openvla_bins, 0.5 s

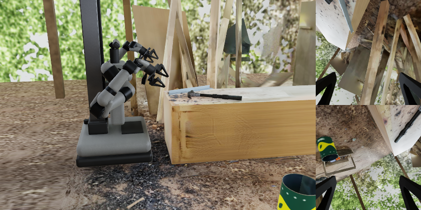R 41 -139 1591, 79 55 28, 24 -69 68, 89. L -25 -341 2086, 79 55 27, -41 15 90, 89. Camera 1018, 0 -94 -34

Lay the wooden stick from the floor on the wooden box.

109 221 90 153 164 163 252 128 128 128 128 128 128 253
